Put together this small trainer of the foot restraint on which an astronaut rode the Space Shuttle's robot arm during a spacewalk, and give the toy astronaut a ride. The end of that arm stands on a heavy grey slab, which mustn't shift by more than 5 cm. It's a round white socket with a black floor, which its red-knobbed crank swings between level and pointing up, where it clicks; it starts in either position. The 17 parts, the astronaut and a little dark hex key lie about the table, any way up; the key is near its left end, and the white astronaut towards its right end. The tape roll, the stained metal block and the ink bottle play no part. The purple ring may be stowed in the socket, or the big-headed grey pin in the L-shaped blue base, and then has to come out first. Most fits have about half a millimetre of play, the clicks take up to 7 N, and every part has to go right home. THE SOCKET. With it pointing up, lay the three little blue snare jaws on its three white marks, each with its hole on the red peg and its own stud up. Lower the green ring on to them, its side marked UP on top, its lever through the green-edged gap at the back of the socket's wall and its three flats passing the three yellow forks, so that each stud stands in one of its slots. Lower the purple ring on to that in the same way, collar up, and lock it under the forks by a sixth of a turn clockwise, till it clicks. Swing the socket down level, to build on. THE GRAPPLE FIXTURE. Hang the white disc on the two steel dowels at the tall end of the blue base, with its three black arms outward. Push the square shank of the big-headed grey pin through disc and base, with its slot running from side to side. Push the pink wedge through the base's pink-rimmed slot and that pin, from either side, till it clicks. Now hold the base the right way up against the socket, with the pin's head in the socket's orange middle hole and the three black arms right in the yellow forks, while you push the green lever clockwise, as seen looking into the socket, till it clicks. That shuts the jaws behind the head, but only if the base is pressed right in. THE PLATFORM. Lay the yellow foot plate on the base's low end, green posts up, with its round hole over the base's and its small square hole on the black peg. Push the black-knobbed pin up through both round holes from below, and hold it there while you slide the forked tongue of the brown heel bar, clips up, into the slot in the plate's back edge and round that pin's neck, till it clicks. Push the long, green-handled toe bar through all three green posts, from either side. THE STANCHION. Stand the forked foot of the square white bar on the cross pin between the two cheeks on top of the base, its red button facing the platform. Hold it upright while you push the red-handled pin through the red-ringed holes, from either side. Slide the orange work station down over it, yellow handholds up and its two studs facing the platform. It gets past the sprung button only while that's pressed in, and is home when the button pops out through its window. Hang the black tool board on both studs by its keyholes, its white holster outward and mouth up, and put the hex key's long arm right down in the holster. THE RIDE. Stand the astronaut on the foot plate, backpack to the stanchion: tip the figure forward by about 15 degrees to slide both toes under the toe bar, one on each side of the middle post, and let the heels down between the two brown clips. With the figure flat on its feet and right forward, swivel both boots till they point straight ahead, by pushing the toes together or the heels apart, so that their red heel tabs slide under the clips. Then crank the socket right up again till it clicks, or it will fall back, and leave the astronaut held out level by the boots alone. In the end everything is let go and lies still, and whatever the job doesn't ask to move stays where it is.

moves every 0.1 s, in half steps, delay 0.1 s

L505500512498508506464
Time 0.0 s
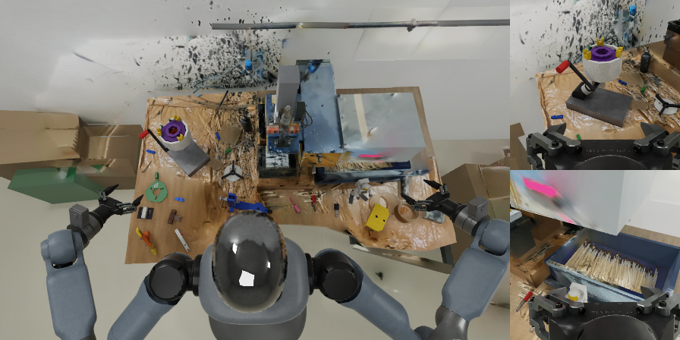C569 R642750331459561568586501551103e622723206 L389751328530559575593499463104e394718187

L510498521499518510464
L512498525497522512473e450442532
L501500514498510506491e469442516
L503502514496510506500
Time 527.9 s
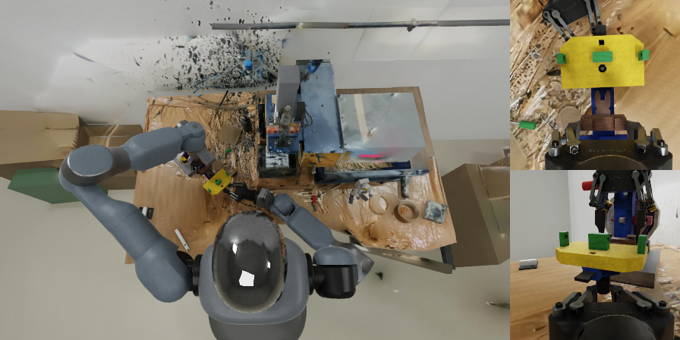C569 R459805349408519535535499594019e592775260 L446793362497600499429497430063e394665312

L498502498
R496500502
R492500501
R492500501
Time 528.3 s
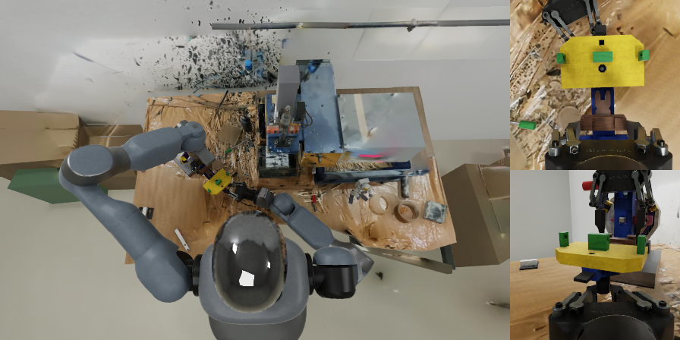C569 R458805348408519534534500594019e592775260 L446793362497600499429497430063e394665312

R500498500
R504498500
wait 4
R498496500502500502490
R494494500502500506490
R494496500
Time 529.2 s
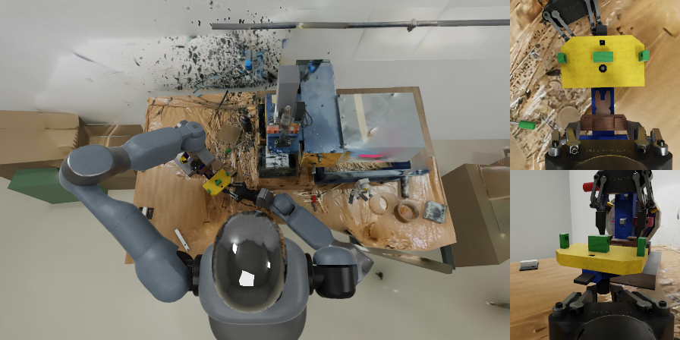C569 R458804349408517534535499594019e592775260 L446793362497600499429497430063e394665312

R496498500
R498496500
R498494500
R498492500
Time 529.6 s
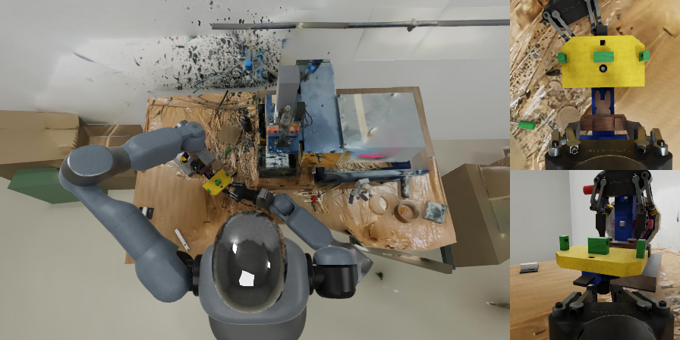C569 R458804349407516534535499594019e591776260 L446793362497600499429497430063e394665312

R498492500
R498492500
R498490500
R496488500
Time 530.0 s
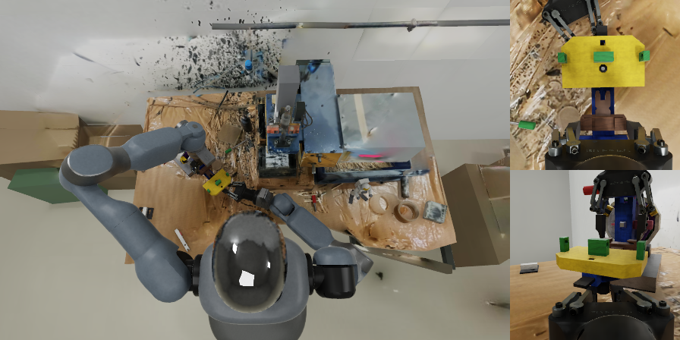C569 R458803349408517534535499594019e592776260 L446793362497600499429497430063e394665312

R496488500
R496488500
R496488500
R496488500
R500500500500500500490
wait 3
R496498502
R492498505
R494498498
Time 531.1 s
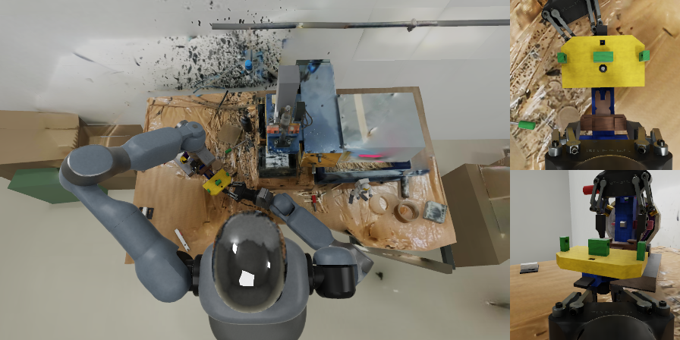C569 R458803348408517534535500594019e592776260 L446793362497600499429497430063e394665312

R497498492
R504498494
R510498495
R504498504
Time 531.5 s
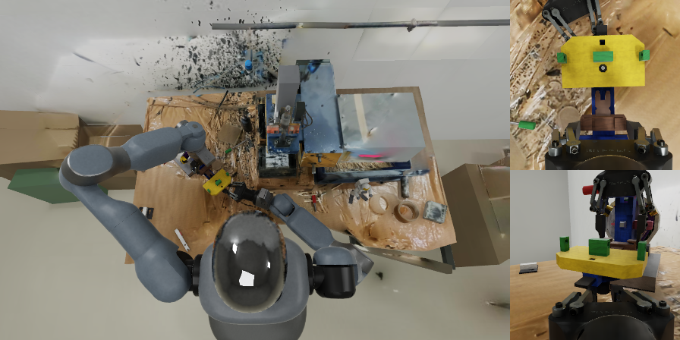C569 R458803348408517535535500594019e592775260 L446793362497600499429497430063e394665312

R498502506 L498502498
R498502506 L498502498
R494500504
R490500503
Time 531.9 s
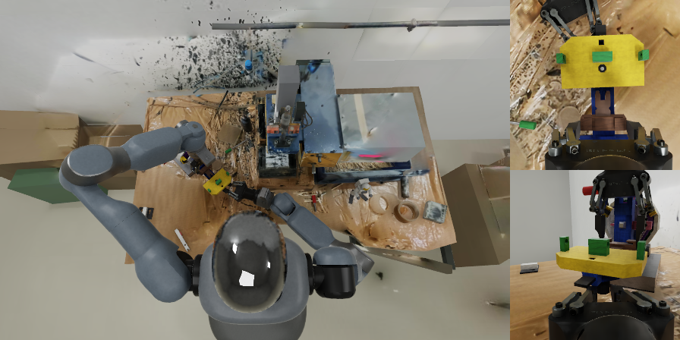C569 R458803349408517534534500594019e592775260 L446793362497600499429497430063e394665312

R488500503
R496498502
R502498500
hold
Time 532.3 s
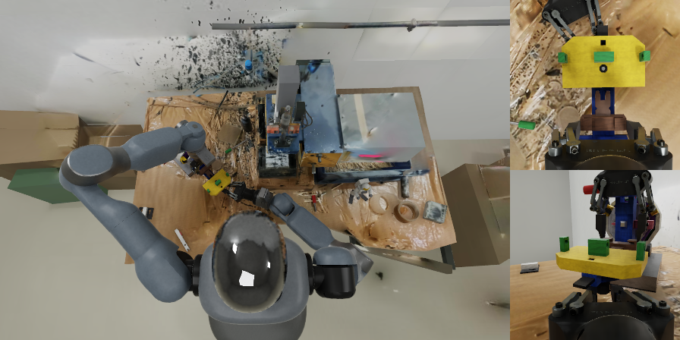C569 R458803348408517534535500594019e592776260 L446793362497600499429497430063e394665312

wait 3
L500502498
L502502496500496500490
L502502496
L502502496
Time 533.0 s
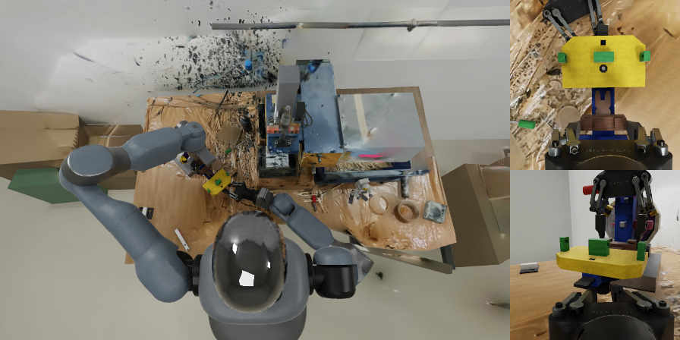C569 R458803348408517534535500594019e592775260 L446793362497600499430497429063e394665312

L502502496
L502502496
L502502496
L502502496
L502502496
L502502496
L504502494
L505502492
L507502489
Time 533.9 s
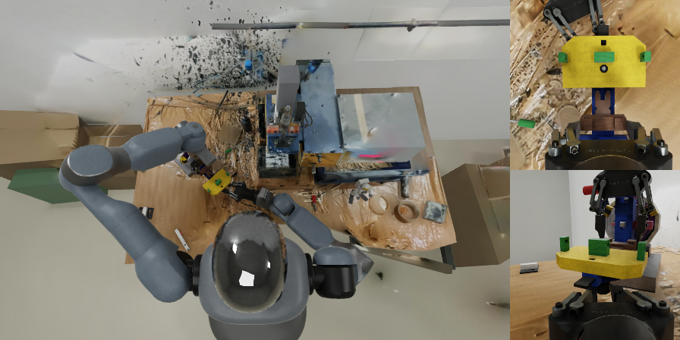C569 R458803348408517534535500594019e592775260 L446793362496600500430497428063e394665312

L509502489
L511502487
L513502485
L515502483
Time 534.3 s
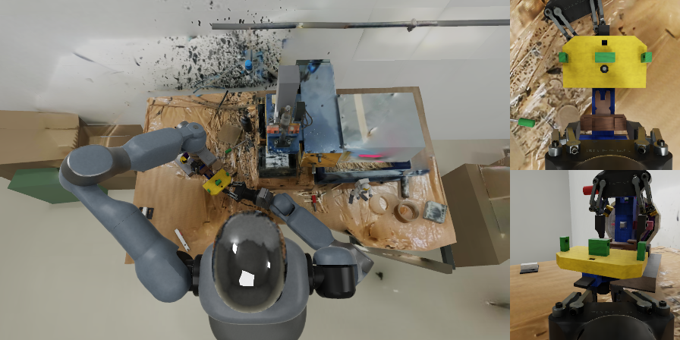C569 R458803348408517534535500594019e592775260 L446793362496600500431497428063e394665312

L517502483
L517502481
L515502483
L515502483
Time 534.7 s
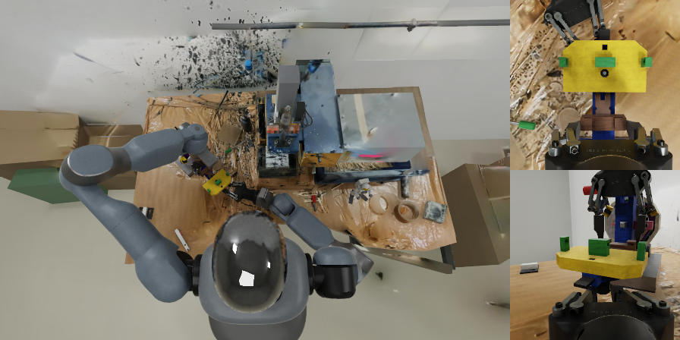C569 R458803348408517534535500594019e592775260 L447793361496600500431497428063e395665312

L515502483
L517502481
L517502481
L519502481
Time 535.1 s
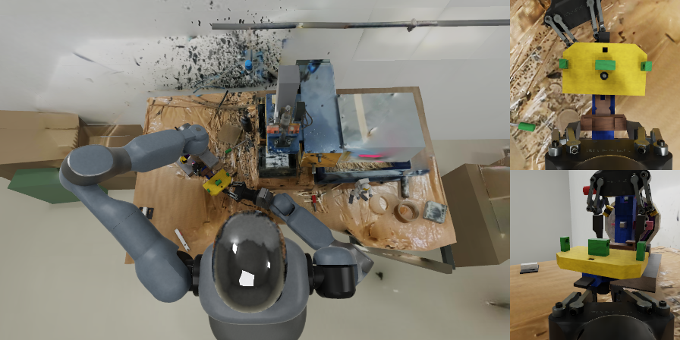C569 R458803348408517534535500594019e592775260 L448793360495600501431497428063e395665312

L519502481
L500500500500500500490
L500500500
hold
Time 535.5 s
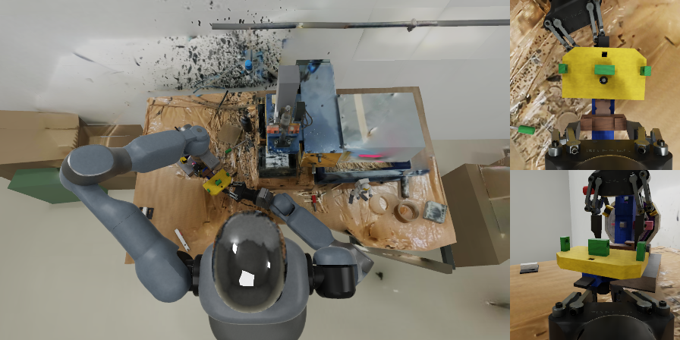C569 R458803348408517534535500594019e592775260 L448793359496600500431497428063e395665312

hold
L504498498
L506496496
L508496493
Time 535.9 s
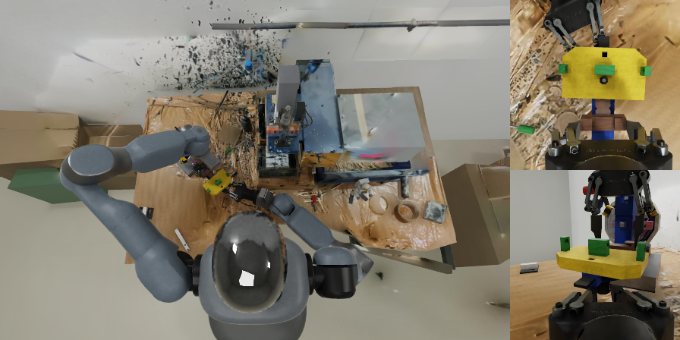C569 R458803348408517534535500594019e592775260 L448793359495600501431497428063e395665312

L509496491
L513498489
L517498485
L521498482
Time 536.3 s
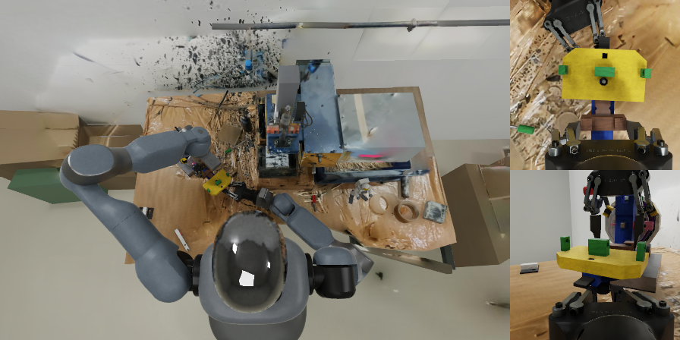C569 R458803348408517534535500594019e592775260 L449793358495600501431497427063e395664312

L519498485
L517498485
L519498485
L521498482
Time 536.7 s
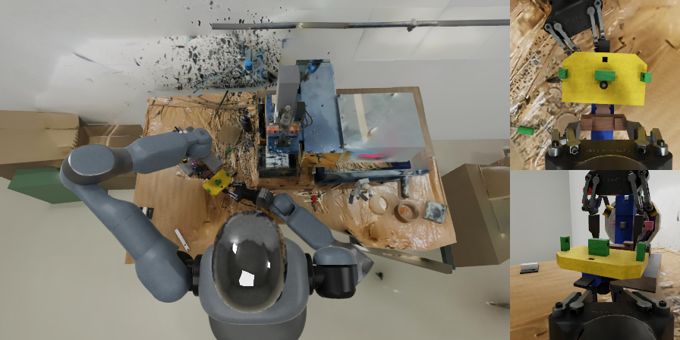C569 R458803348408517534535500594019e592775260 L449793357494600502432497427063e396664312

L523498482
L523498482
L523498480496504496490
L525498480496504494490
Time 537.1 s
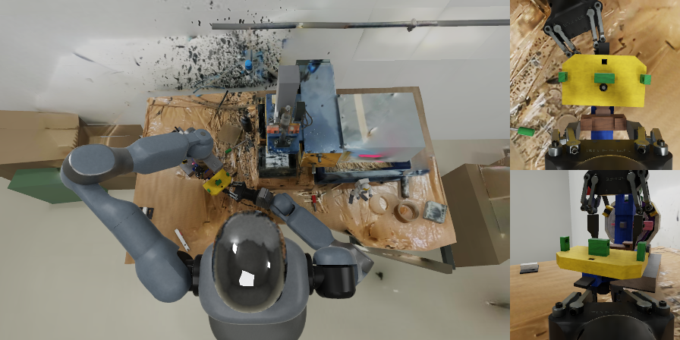C569 R458803348408517534535500594019e592775260 L450793357493600502432497427063e396664312

L525498480496502494490
L511498491
L510498495
L510498495
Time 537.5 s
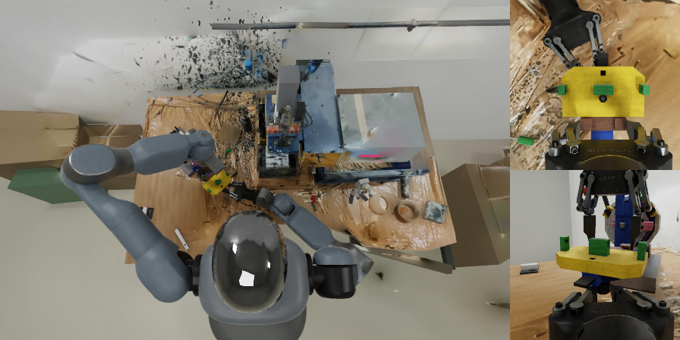C569 R458803348408517534535500594019e592775260 L453793354495600500431497428063e396664313

L512498493
L513498491
L515498491
L517498489
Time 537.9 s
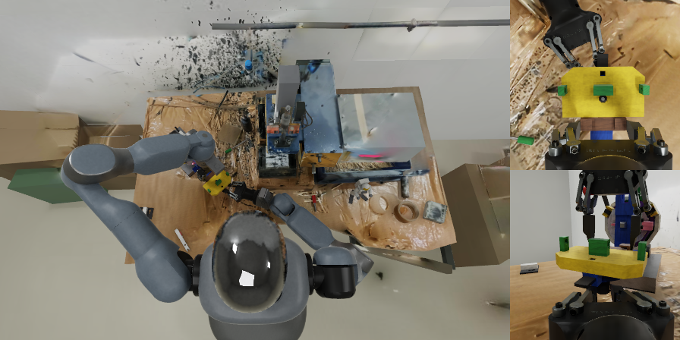C569 R458803348408517534535500594019e592775260 L453793354495600500432497427063e396664313

L519498486
L521498484
L521498484
L523498484
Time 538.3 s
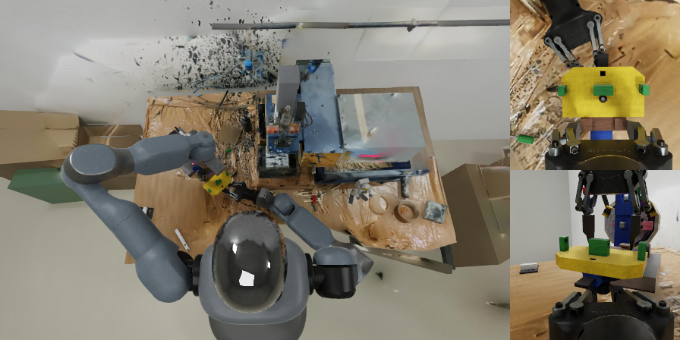C569 R458803349408517534535500594019e592775260 L453793354494600501432497427063e396664313

L521498484
L521498482
L521498482
L500500500500500500490
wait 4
R500500500500500500514 L504498498500500500514
R500500500500500500508 L504498498500500500507
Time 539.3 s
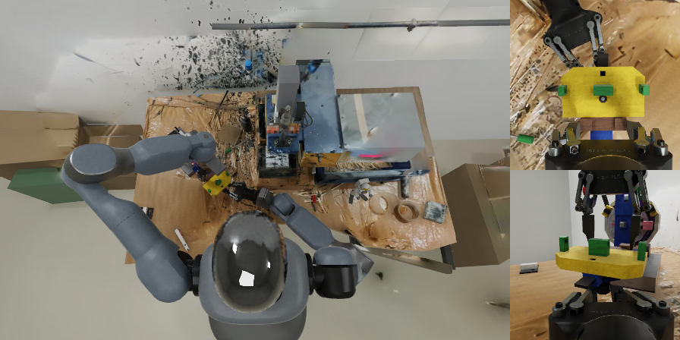C569 R458803349408517534535500594020e592775260 L453793354494600501432497427064e397664313

R500502500500500500505 L504498500500500498505
R502508500 L502498504
R502508500 L502498504
R502506498
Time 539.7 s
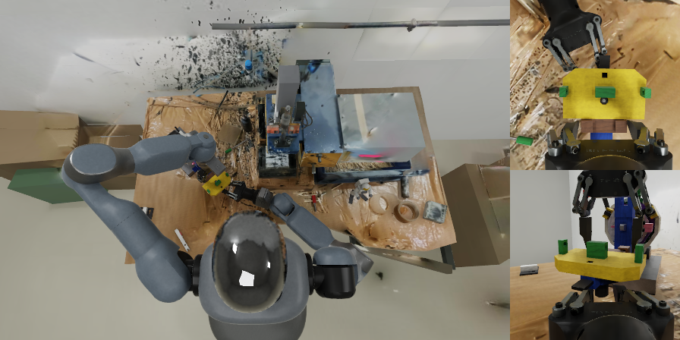C569 R458802349408517534535499594027e592775260 L453793354494600501432496427071e397664313

R502504498
R502504498
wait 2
R506502498 L500492502
R512500497 L500484502
R514496497 L500482502500498500500
R512494497 L502484500
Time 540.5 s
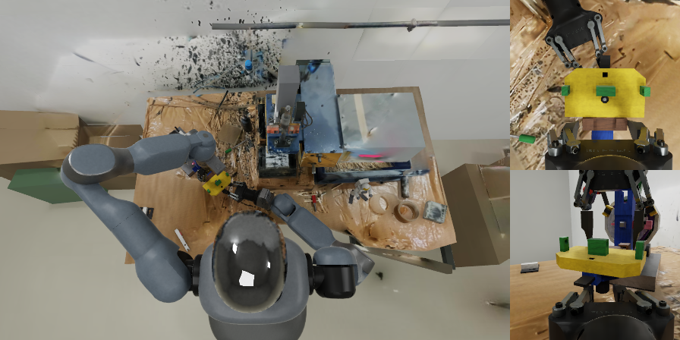C569 R459803348408517534535500594027e593775259 L453791354495600501432497426071e396663312

R510494495 L502486500498498500500
R508496495 L502486500
R508496497 L500486502500498500500
R508496497 L500488502
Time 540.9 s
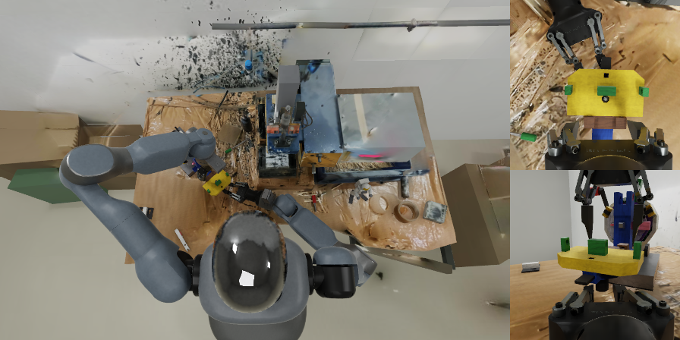C569 R461803347408517534535500594027e594774258 L454789354495600500433496425071e396662312

R508496497 L500490502
R506496498 L500490500500498500500
R506496498 L500488500e492504495
R508496497 L500488500
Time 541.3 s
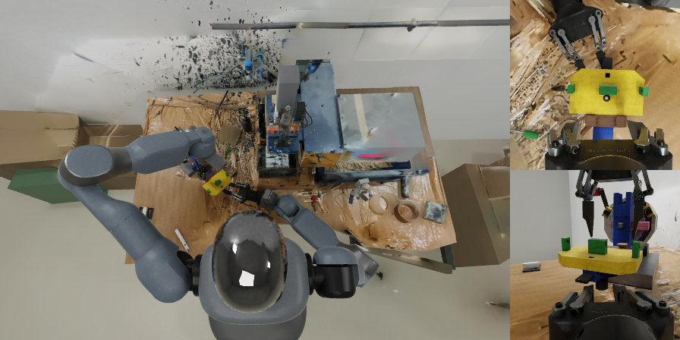C569 R463802347408517534535500594027e596774258 L454786355495600500435497424071e396662311

R508496497 L500492498498500498500
R506496498 L500492498
R506494498 L500490500500498500500
R508496497 L500488502
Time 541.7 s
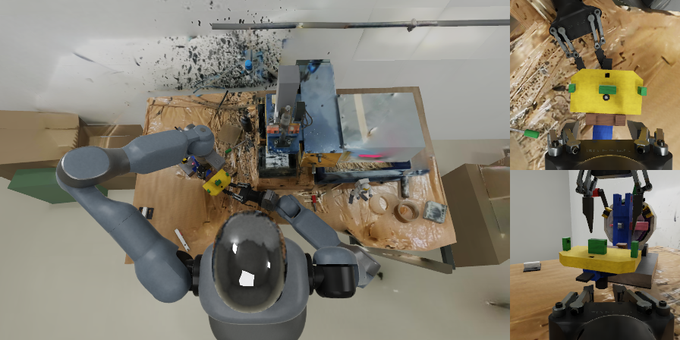C569 R464802346408517534535500594027e597773257 L454785355496600499435497424071e395662310

R506496498 L500490500500498500500
R504496498 L500494498
R500496500
hold
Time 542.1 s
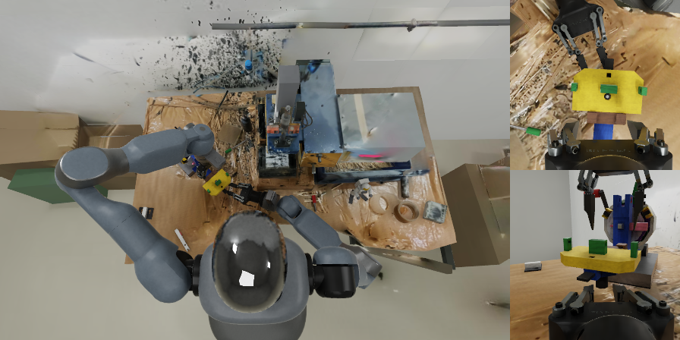C569 R465802346408517534535500594027e598773257 L454784355496600500436497423071e394661310

hold
hold
R512496497 L502498502498496498460
R521492492 L504496506496490496460
R529494490 L505496512496486496468
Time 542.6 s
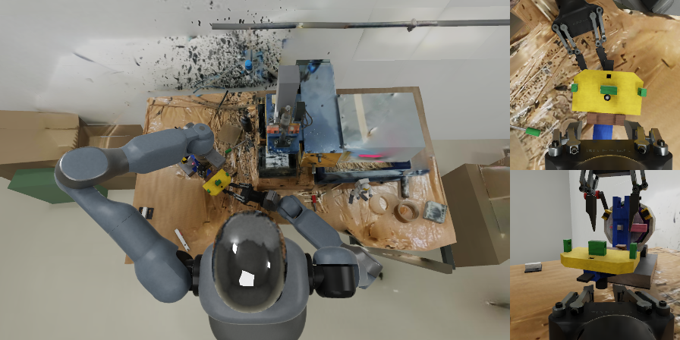C569 R467801345408517534535500594027e599772256 L455783355497600498438497421042e394662310

R527492488 L505498512496486496486
R527492490 L505498510496488494500
R515494493 L507498517493478492500
R504498498 L512498523493470490500
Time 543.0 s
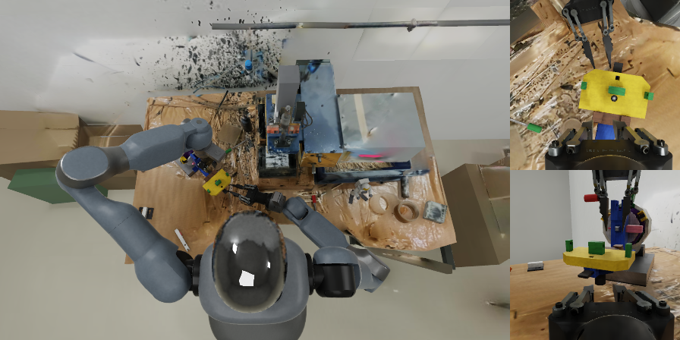C569 R471800344408517534535500594027e603769254 L456782357501600495446496416029e394663310

L506500520498480494500
L506502520498482496500e494522506
L510502523496474494500
L508504519496480494500
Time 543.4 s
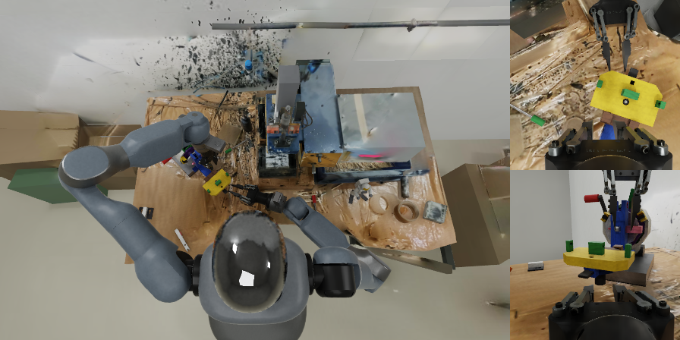C569 R472800344408517534535500594027e603769254 L458781360507599492461496408029e393666311

L506504522496480494500
L508506525496474494500
L504506526498478496500
L506508524498480496500
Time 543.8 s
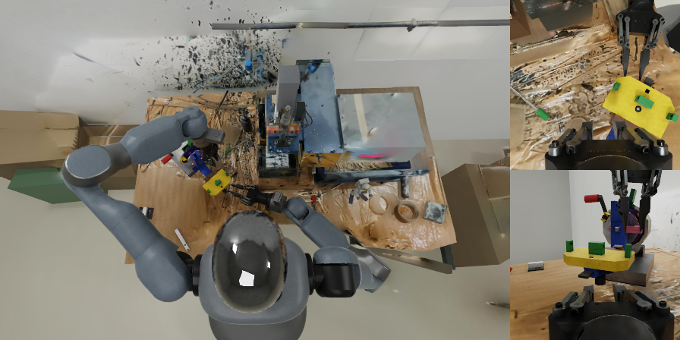C569 R472800344408517534535500594027e603769254 L460782365513599491478494403029e393670313

L508510525498476496500
L506510526498478496500
L504512526500478496500
L504514528500476496500
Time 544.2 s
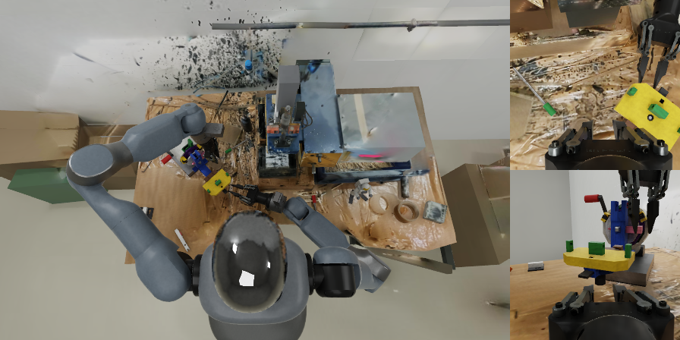C569 R472800344408517534535500594027e603769254 L462783370517598492494493400029e394672315

L504514526498476496500e515498511
L502514528498478498500e519492513
L496514532500480500500
L498516530500478498500
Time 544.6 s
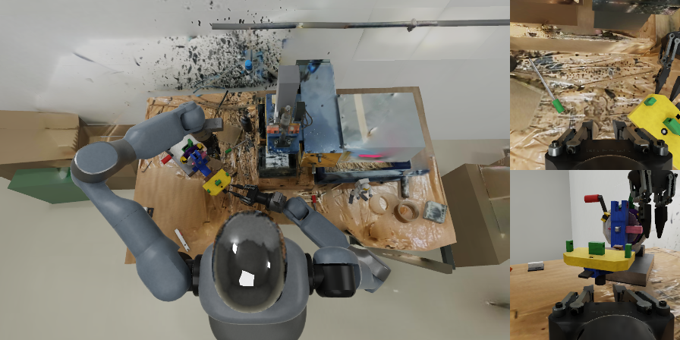C569 R472800344408517534535500594027e603769254 L463786375521598494510492401029e396673316

L499516518500484500500
L501514518500486500500e519488511
L504516522500482498500e525484514
L494518529500480500500
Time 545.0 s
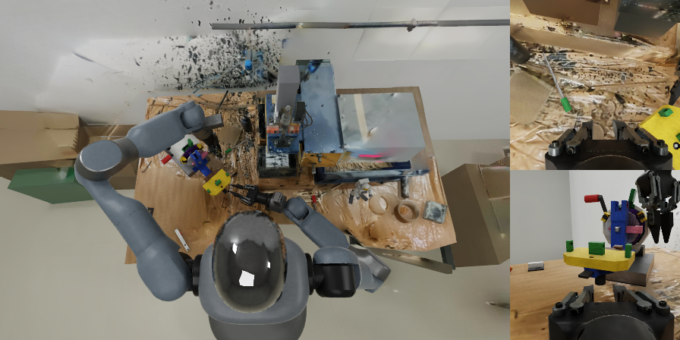C569 R472800344408517534535500594027e603769254 L464788378523597495521491403029e397673318

L494516525500484500500
L498518522500486500500
L502518524500484500500e525490514
L500522524500482500500e529486516
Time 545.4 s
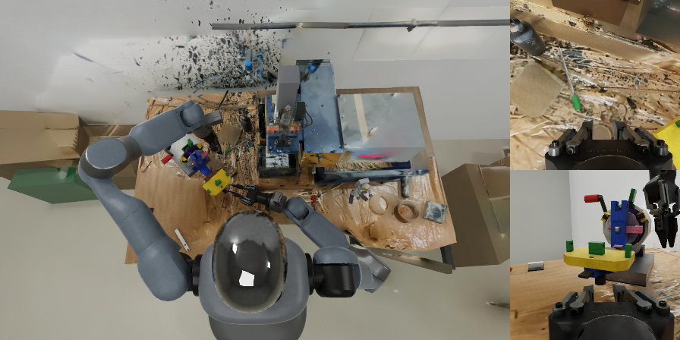C569 R472800344408517534535500594027e603769254 L464791383524597498532490406029e400674320

L494520527500482502500
L494520525500482500500
L498524522500484500500e521500512
L498522520500486500500e527490514
